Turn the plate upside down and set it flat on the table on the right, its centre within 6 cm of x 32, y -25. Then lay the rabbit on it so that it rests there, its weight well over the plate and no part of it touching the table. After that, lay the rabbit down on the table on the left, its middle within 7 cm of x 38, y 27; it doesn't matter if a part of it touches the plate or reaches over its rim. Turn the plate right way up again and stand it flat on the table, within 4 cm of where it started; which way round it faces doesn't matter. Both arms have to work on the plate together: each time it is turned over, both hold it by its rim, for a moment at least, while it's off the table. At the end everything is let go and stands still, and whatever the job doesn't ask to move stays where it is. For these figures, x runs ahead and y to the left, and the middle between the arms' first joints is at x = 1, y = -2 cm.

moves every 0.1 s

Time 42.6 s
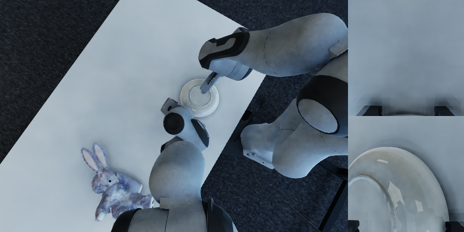C582 R540721314467585460553552567078e579578276 L518728285521594526421500561047e503593208

R492493487494499504500 L509493511
R492490487492499505500 L509493511
R492487487491498506500 L510493511
R492487488491498506500 L510493511
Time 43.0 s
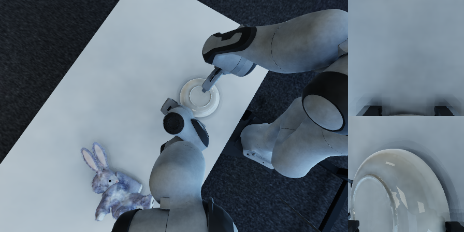C582 R540718314463581455550559564078e582577277 L518728285521594526421501561047e503592208

R492487487490499507500 L509493511
R493488488489499507500 L509493510
R493488487489498507500 L509493510
R493489488489498507500 L509493510
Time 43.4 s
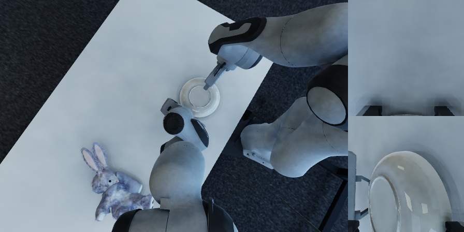C582 R540713314456572447545569557078e584577278 L518728284520595526421501561047e503592208

R493491488489498507500 L509493510
R493491489489498507500 L509493510
R493492489490498507500 L508493510
R493491489490499508500 L508493509
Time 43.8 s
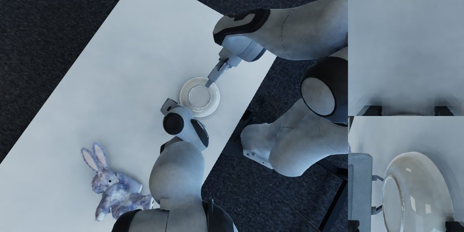C582 R540709314451562439538578549078e583578280 L518728284520595525421501561047e503592208

R494491489490499508500 L508493509
R494491490490499507500 L508493509
R494495490493498504500 L508493509
R494495491493498505500 L508493509
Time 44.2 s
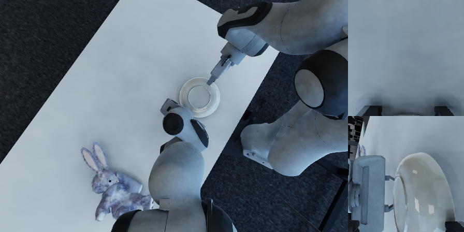C582 R540706314447553434533585542078e581579282 L518728284521594525421501561047e503592208

R495494491492499506500 L507493508
R495494491492499505500 L507493509
R495496492493499505500 L507493509
R494494492493499506500 L506493508
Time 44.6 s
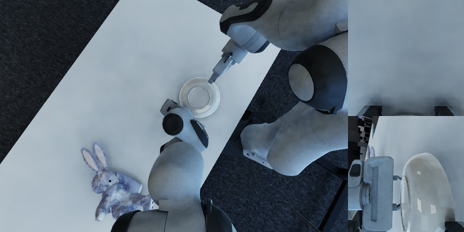C582 R540704314444544430528590535077e580580285 L517728284521594525421501561047e503592207

R495494492493499506500 L507493508
R496499492496499503500 L507493509
R494501492 L506493509
R494501492 L506493509
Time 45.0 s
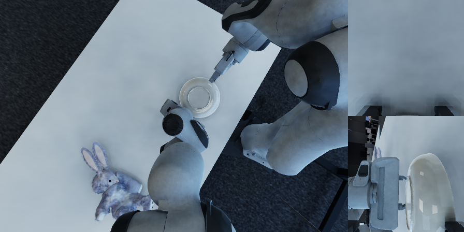C582 R541703314443540429525591532077e578581287 L518728284521594526421501561047e503592207

R494501492 L506493509
R494501492 L507493509
R495501492 L507493509
R495501492 L507493509
R495501492 L507493509
R495497493495499504500 L507493509
R496493494491499507500 L507493509
R498490496488499509500 L507493509
R499491498487499509500 L507493509
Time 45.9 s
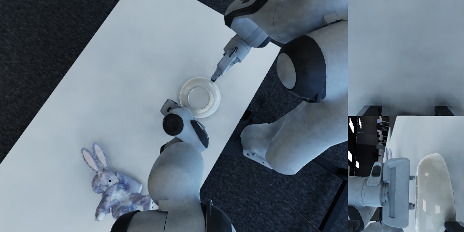C582 R541699315440527425517596521077e576584291 L518728284521594526421501562047e503592207

R498489498486499511500 L506493509
R498489498486499512500 L505493509
R497490497486499512500 L505494508
R496491496486499511500 L505494508
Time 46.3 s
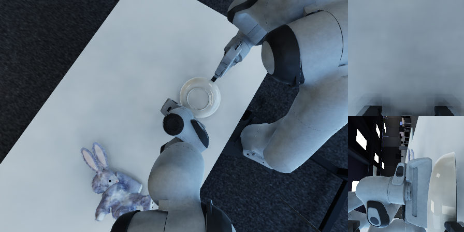C582 R542693315438502422502600502077e572590299 L518728284521594526421501562047e503592207

R495491495488499510500 L505494508
R494493494490499509500 L504493508
R494493493492499507500 L504493508
R493494492493500506500 L504493508
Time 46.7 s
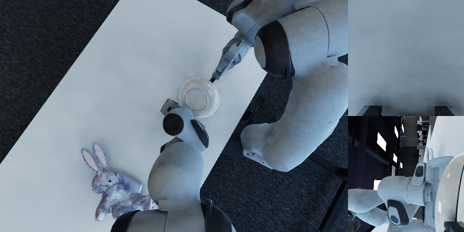C582 R541688315439485422491599488076e571594304 L518728284521594526421501562047e503592207

R493496491495500504500 L505493508
R493497491496500503500 L505493508
R492496491498500503500 L504495505
R493493493 L500498501
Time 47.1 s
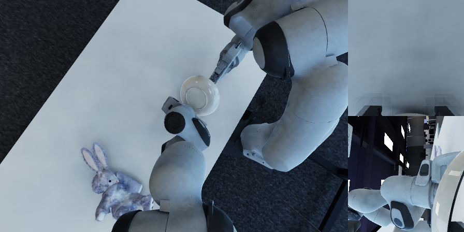C582 R539686311440478423487598483076e570594304 L519726286521594527421500561047e503592207

R497497498499501501496
R501502504
R501508504499501501485
R499509501500500501492
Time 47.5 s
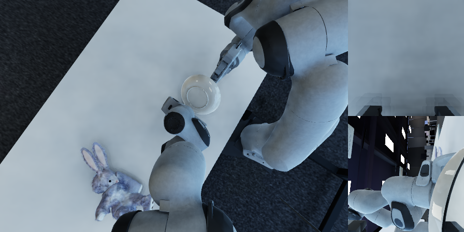C582 R539687311440477424486597482058e570595305 L519726286521594527421500561047e503592207

R496510497500499501481
R497510499500500501495
R498507501500501501493
R499506501500501501494
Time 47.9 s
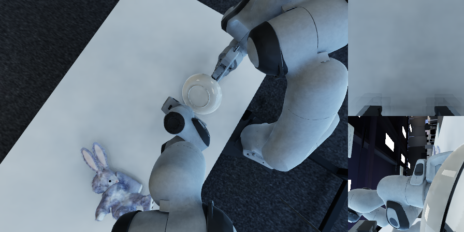C582 R538691310440477423486597482041e568597306 L519726286522594527421500561047e503592207

R498505500500500500485
R498506500500500500494
R498507500500500501495
R498508500500500501485
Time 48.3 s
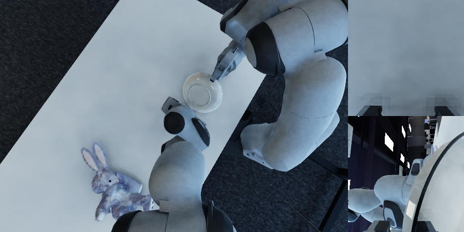C582 R538693310440477423486597482016e567598307 L519726286522594527421500562047e503592207

R498506500500500501495
R498503501500501501489
R498501502500501501485
R499500501500501500492
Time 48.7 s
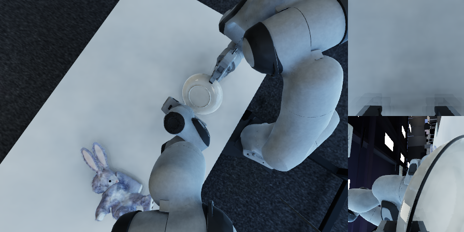C582 R538694310440478423486597482008e566600308 L519726286522594527421500562047e503592207

R499500501500501501493
R498499500499500501493
R497498498
R500500500
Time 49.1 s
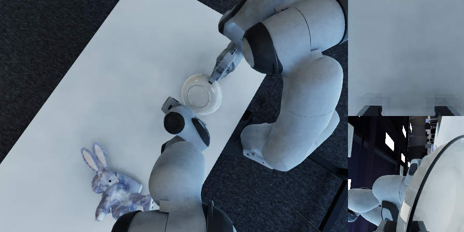C582 R537694309441477423486597481008e566600308 L519726286522594527421500562047e503592207

R500500500
hold
hold
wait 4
R500479499502498500493 L485488487
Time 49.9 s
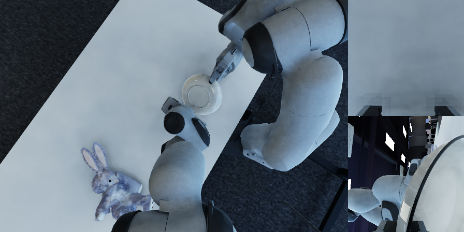C582 R537693309441477423486597482008e567598307 L519726286522594527421500561047e503591205

R500459498503496500493 L470475474
R500454495508489501493 L461462469
R500467492512484502493 L466459477
R498483489514479502493 L474458486499501499500
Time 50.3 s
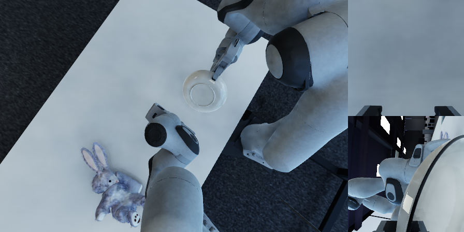C582 R537678307456486411485599492008e574587296 L504711275521594527421500561047e506581189

R497484489514477503493 L473459487498500498500
R499481491516477503493 L481463492493499492500
R500480492516479503493 L491468499489499486500
R500482491516479503493 L498473506484499481500
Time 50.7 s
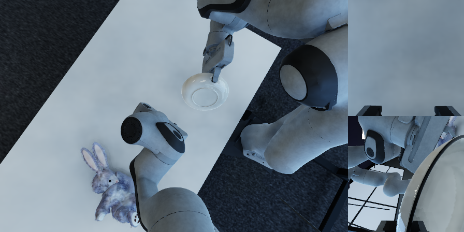C582 R536670302488506401480598508008e577582286 L498696272534592517422519559047e514576179

R500482490515478503493 L498475508483499480500
R499482491516478502493 L501477508482499479500
R499481492516478503493 L501476509482499480500
R499482492516478503493 L500475508482499480500
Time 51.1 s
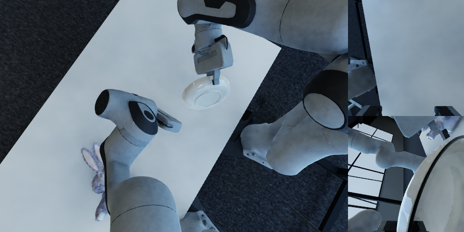C582 R536662298520528406471593522007e582577276 L499686275561579496432555548047e503579183

R499482493515478503493 L499475509482499480500
R498482493515478503494 L499476508482499480500
R498481493516478503494 L500476508482499480500
R498481493516479503494 L504482511483500480500
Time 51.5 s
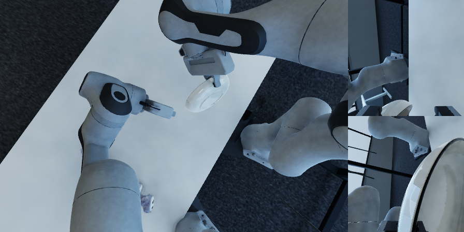C582 R536654295546549426458586530006e589575268 L500676278582553480453583530047e489588191

R498481493516479504494 L508489514484502480500
R498482494515478504494 L515502519484504479496
R498481494516478503494 L518508522485506478500
R497481494516478503494 L520512523486507478494
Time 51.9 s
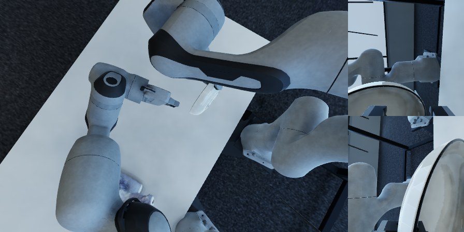C582 R535647291563565456444576532006e596573261 L507676285592518466485598512039e476605203

R497481494515478504494 L519512523486507479500
R498488497509487502494 L519511522486507479500
R499497500503497501494 L519511522487507479500
R500503505 L519512523487506478493
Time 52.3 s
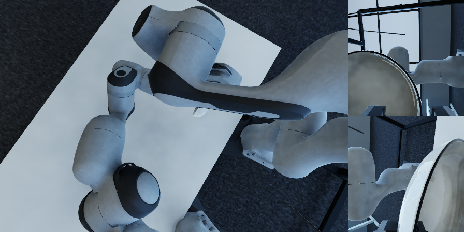C582 R535643290566570473438572531006e600573258 L516680293589481458518598493038e471628217

R498502503 L519512523486507479493
R498499499 L510508514491505488500
R498499500 L503504506498502498506
L496497500501500503500
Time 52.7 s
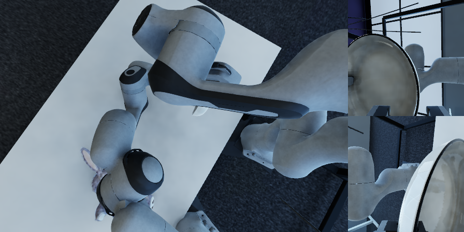C582 R534643290566570473437571531006e600573258 L519681298582463456533593484032e473644223

L497499498
L503507498
L503507499
hold
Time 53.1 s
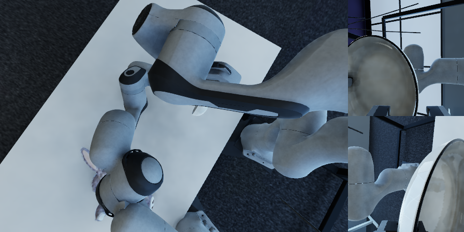C582 R534643290566570473437571531006e600573258 L520682298582463456533593483032e472643223

L498499500
hold
L501502499
hold
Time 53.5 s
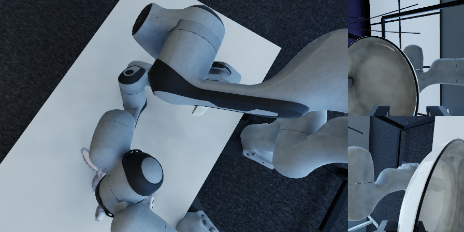C582 R534643290566570473437571531006e600573258 L519682298582464456532593483032e472643223

hold
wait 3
L510500495499499499500
L518500490498498498500
L517500490498498498500
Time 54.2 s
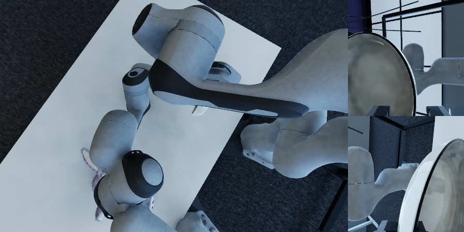C582 R534643290566570473437571531006e600573258 L524682296582462457534592482032e472640222

L511498492
L508497494500499499500
L511497494
L509498496
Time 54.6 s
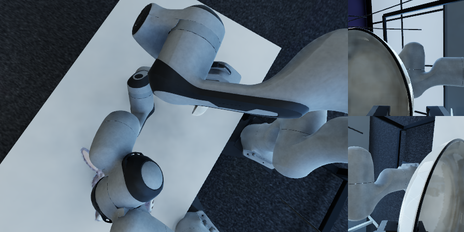C582 R534643290566570473437571531006e600573258 L528682293582461458535592482032e473636222

L505498497
L504497497
L506497496
L506496497
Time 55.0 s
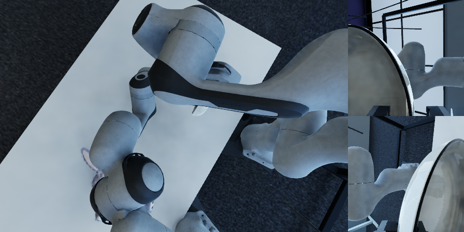C582 R534643290566570473437571531006e600573258 L530681292582461458535592482032e473634221

L506496497
L504497497
L502499498
hold
